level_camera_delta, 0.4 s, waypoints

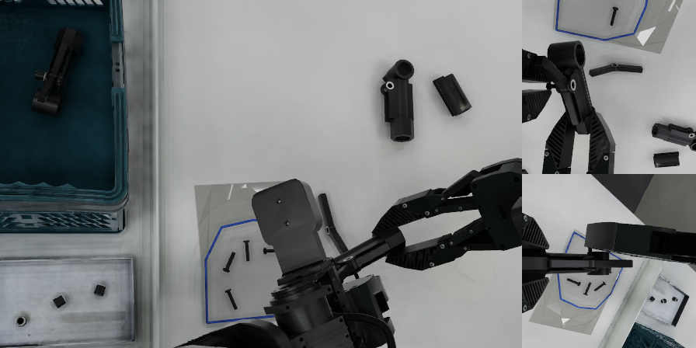R 333 726 148, -61 77 -17, -49 -20 85, 30. L 290 714 86, 48 83 29, 79 -55 28, 7. Camera 846, 23 93 28, 97 -24 0

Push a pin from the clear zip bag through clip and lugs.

R501501498500500500470 L499500501499498500515
